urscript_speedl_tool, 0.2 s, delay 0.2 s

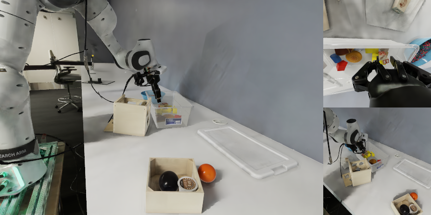R -13 284 999, 22 95 23, -27 -16 95, 45. Camera 366, 1 32 95, 100 -3 0

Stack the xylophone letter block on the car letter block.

speedl(in_tool([-0.016, -0.003, 0.021, 0.09, 0.07, 0.01]), a=5)
rq_move(124)
